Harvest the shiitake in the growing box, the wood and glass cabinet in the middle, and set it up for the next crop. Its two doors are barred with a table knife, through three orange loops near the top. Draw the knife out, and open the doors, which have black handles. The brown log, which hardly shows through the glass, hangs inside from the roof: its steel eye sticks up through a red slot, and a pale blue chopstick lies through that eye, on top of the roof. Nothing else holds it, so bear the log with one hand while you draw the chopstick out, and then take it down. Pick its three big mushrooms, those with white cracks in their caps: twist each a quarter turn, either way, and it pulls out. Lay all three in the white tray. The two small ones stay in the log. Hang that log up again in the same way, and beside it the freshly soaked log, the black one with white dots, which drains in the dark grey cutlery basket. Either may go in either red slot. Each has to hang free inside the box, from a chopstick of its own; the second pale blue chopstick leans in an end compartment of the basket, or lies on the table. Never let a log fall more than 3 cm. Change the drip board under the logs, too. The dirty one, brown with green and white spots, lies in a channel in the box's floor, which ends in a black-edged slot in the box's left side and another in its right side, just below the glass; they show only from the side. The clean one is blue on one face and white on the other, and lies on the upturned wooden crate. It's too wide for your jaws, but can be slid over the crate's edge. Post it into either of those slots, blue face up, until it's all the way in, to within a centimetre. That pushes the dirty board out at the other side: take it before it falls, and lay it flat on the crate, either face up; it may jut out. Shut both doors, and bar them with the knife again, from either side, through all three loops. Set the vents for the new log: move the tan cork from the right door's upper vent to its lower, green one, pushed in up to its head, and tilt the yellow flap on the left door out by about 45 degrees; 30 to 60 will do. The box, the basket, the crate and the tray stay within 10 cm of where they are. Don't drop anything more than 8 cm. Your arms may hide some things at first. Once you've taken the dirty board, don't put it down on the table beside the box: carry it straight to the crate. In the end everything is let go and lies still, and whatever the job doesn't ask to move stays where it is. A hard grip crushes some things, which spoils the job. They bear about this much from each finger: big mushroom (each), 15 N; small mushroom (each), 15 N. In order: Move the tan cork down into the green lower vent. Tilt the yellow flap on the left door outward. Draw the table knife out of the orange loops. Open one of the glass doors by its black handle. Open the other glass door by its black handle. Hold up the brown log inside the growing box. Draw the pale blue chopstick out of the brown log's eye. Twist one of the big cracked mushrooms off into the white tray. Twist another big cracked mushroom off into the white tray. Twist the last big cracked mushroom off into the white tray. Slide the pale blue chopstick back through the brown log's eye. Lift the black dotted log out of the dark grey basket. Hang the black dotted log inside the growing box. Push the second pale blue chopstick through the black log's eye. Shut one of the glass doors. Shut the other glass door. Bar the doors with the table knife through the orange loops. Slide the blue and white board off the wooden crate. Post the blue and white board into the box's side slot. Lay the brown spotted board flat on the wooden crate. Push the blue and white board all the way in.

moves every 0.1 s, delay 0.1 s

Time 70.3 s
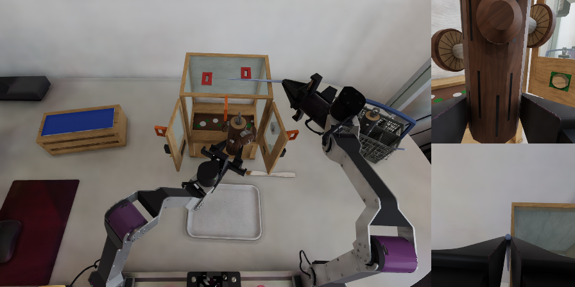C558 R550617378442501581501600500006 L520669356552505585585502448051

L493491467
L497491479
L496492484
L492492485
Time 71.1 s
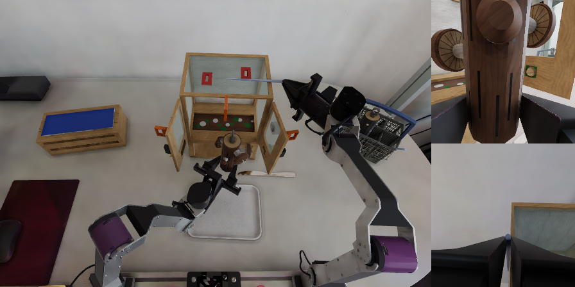C558 R550617378442501581501600500006 L514669341553505585585502447051

L497492491
L497493492
L497493492
L498493493
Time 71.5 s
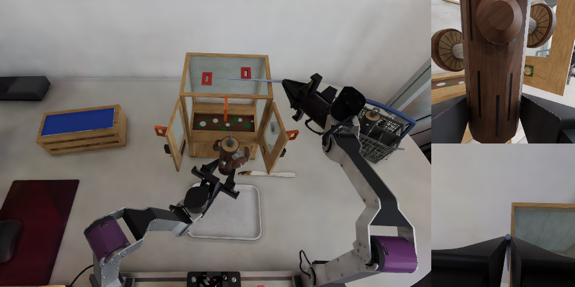C558 R550617378442501581501600500006 L513669338553505585585502447051

L499493495
L501493497
L501493499
L501493499
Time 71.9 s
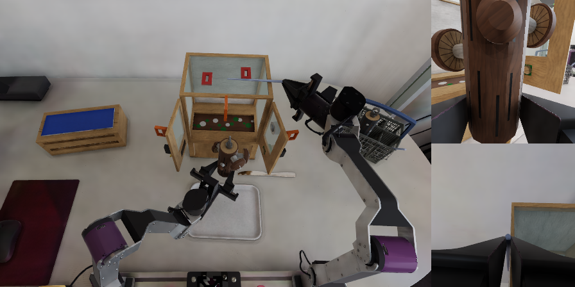C558 R550617378442501581501600500006 L512669337553505585585502447051

L501493499
L501494499
L501494499
L501494499
L501494499
L501494499
L501495500
L501497500
L501498500
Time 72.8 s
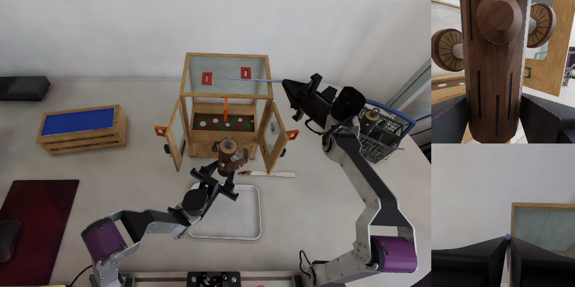C558 R550617378442501581501600500006 L512667337553503585585501447051

hold
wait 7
R500500500500500500540 L495511496496499503490
R500500500500500500540 L490522492492499505490
R507501487500500500540 L488530489489499507490
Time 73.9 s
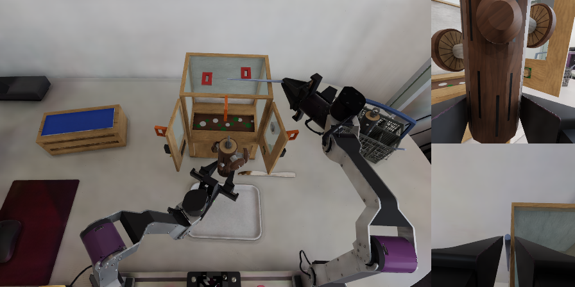C558 R550617378442501581501600500026 L512669336552505585585500448051

R515502475501501499533 L487531488489499508490
R514500478501501499520 L491520492493500506490
R510506477503499494508 L493516493495500504490
R509514472504498490500 L492517493494500504490
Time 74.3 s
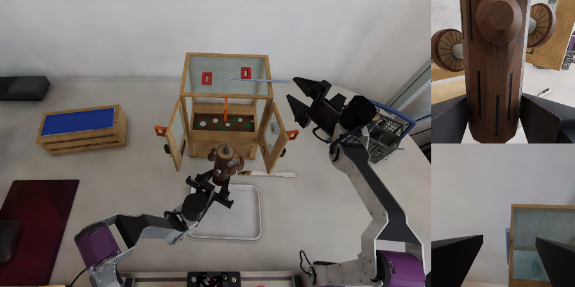C558 R554618371443501582503600502068 L508678332550519584586500449051

R512520468503499489500 L491522492492500506490
R508512479502500493500 L494516495495500504490
R507512479502500493500 L494514495495499503490
R509516473504499490500 L493517493494499504490
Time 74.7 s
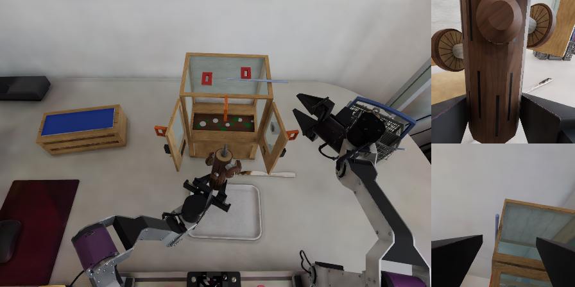C558 R558623362443504582516598507069 L506683330549527583586500449051

R511520468504499489500 L491522491492500506490
R507513479502499493500 L493515494495500504490
R506513479502499493500 L493515495495500504490
R507516473504499490500 L492518494494500504490
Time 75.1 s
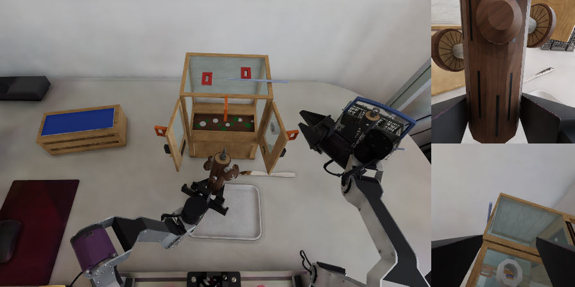C558 R561629353442507581529595512069 L503689328547535581586500450051

R509520467504499489500 L490522492492499506490
R505521467504499488500 L488524491492499506490
R502521467504499488500 L489524491492500506490
R500520469503499489500 L490522492492500506490
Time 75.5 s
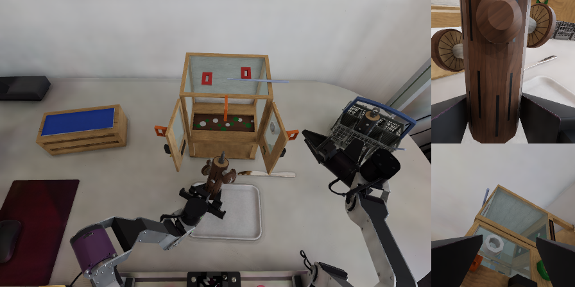C558 R564636341443511581545587520069 L501695325544545578587500450051

R493520470504499489500 L492516495495499504490
R486520471504499488500 L495509498498499502490
R484520471504499488500 L497505499
R477518475504498490500 L497504500
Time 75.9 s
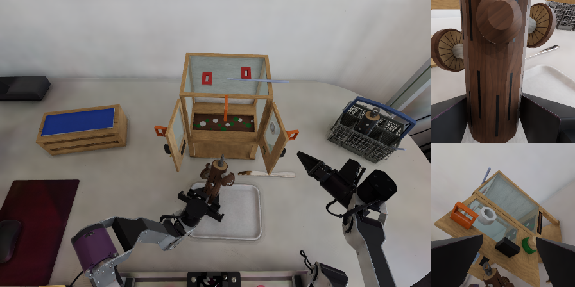C558 R562644330445516582559577525069 L499699323543550575587500450051

R472517479504498491500 L497504500
R469517480504498491500 L497504500
R478511485503498494500 L497504500
R475509487502497495500 L497503500
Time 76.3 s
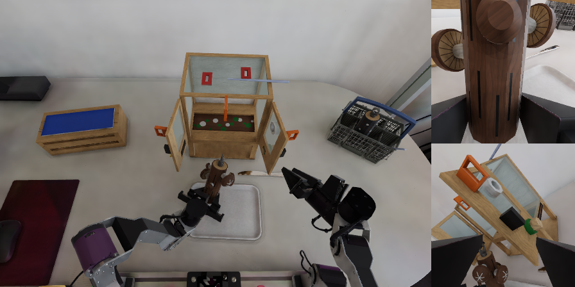C558 R552650322446519582568567529069 L499699323543550575587500450051

R471511488502499493500 L497504500
R464514484503497492500 L497503499
R474510488502497495500 L498503499
R473510489502497495500 L498503500
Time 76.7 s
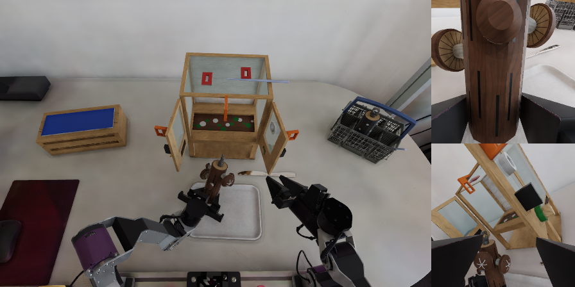C558 R542655318448521583574560531069 L499699323543550575587500450051

R470510489503499494500 L498502500
R462514485502496493500 L498502500
R473512489500496495500 L498502500
R473513490500496494500 L498502500
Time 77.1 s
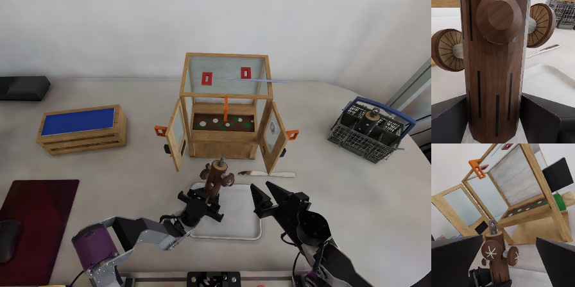C558 R532658314449521583578553534069 L499699323543551575587500450051

R473513491502499493500 L498502500
R470515488501497493500 L498502500
R476515490500497493500 L498502500
R484510494500498495500 L498502500
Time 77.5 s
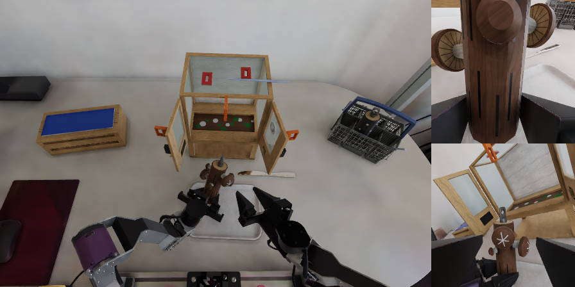C558 R522661310450522584581547536069 L499700323543551575587500450051

R488507501500499497500
R489505506
R491506507
R493505506
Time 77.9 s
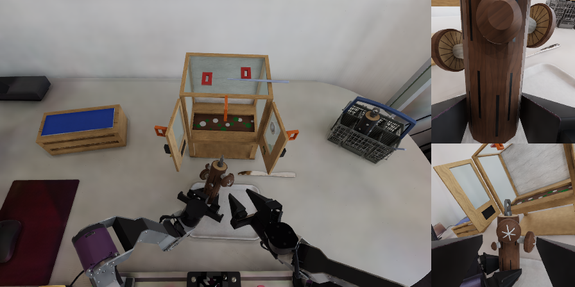C558 R518664310449524583582544537069 L499700323543551575587500451051

R493504505500500498500
R493503506
R493503506
R494504505
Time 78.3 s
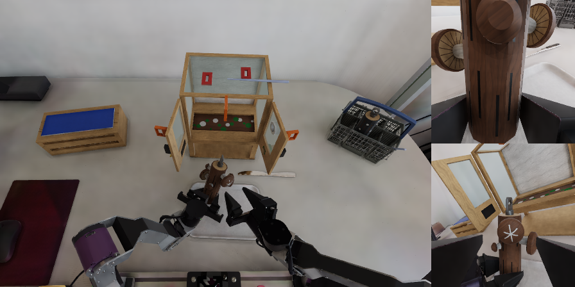C558 R515665312450524583582543537069 L499700323542551575587500451051

R496502503
R498501501
hold
hold
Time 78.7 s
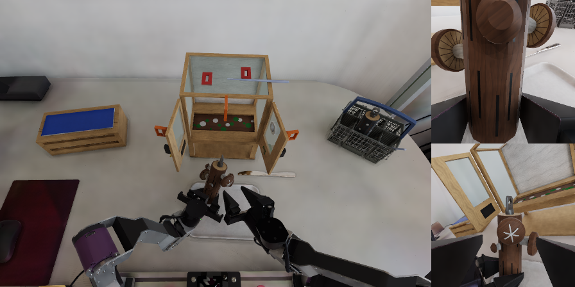C558 R514666313450524583582543537069 L499700323542551575587500451051

R496503508501496500495
R493507515502494501495
R494510517501497500494
R494511515500499499494
R492507514499500499494
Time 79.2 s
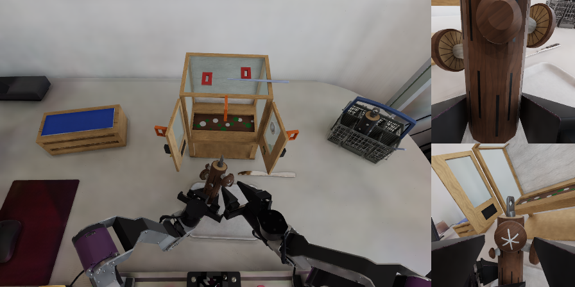C558 R512667318446521581580543542062 L499700323542551575587500451051

R491506514499500499494
R493503509500499500494
R497502503500500499494
R499501500500500499494
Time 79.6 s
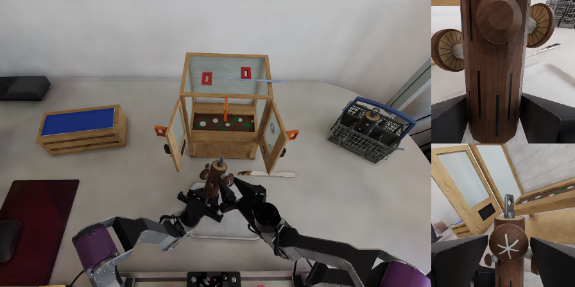C558 R509669322446522581580543542054 L499700323542551575587500451051

R499500500500499500494
R499500501500500500494
R499500500500500500494
R499500500500499500494
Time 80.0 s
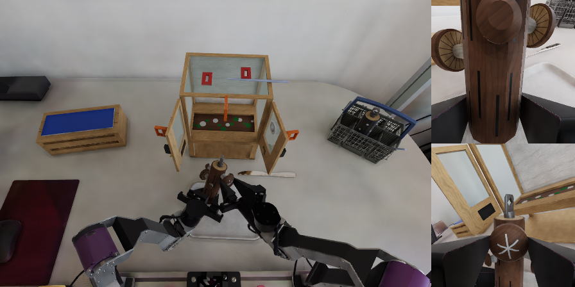C558 R509669322446522581580543542046 L499700323542551575587500451051

R500501500500500500495
R499501500513495480495
R499500500525489461507
R500500500528488456500
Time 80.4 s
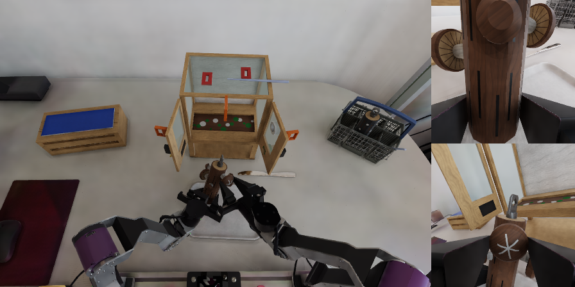C558 R509669322446522581584519551046 L498700323542551575587500451051

R500500500528488456500
R499501500528488456500
R499501500528488456500
R499501500528488456500
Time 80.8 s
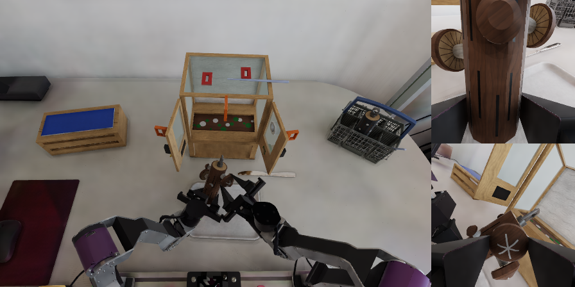C558 R509669322446522581560442555046 L498700323542551575587500451051

R499500500528488456500
R499500499515493476500
R500501499503498495500
R504499493
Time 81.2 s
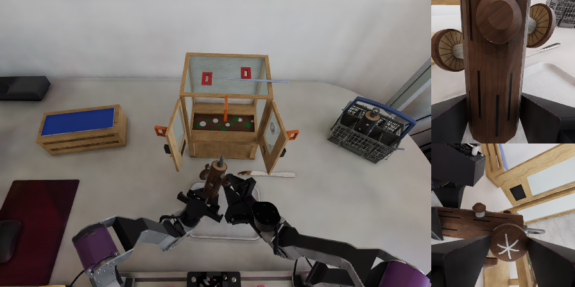C558 R509669322446522581518409537046 L498700323542551575587500451051

R508497486
R510495483
R510495481 L497500503
R512508487494497496500 L497501502
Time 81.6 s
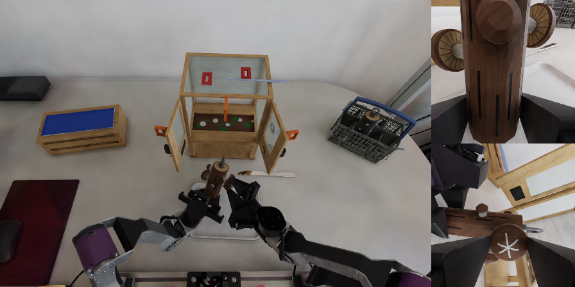C558 R512667318446522581518409537046 L499700323543551575587500450051

R513521494489494491500
R514525500487493490500 L501501498
R514525501487494490500 L501501498
R514523502488494490500 L501501498
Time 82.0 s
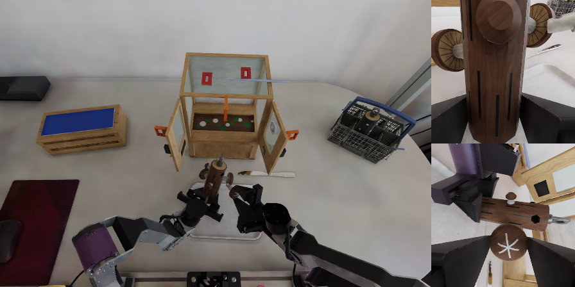C558 R516677315443542571502414552046 L498700323542551575587500451051

R515524502488494489500 L502501498
R514525502487494489500 L502501498
R513526501487494489500 L502501498
R507516502492496494500 L501501498
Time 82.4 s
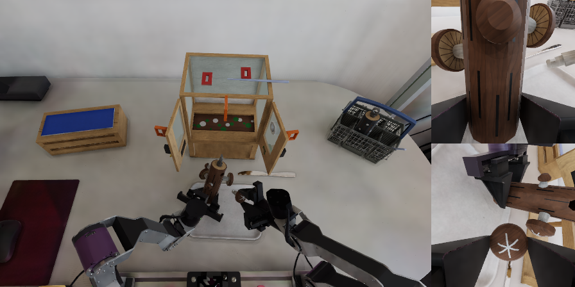C558 R522687314445561557483426565046 L498700323542551575587500451051

R505514502494498496500 L502501498
R504516500494497496500 L501501498
R505518499494497496500 L501501498
R504514500496498497500
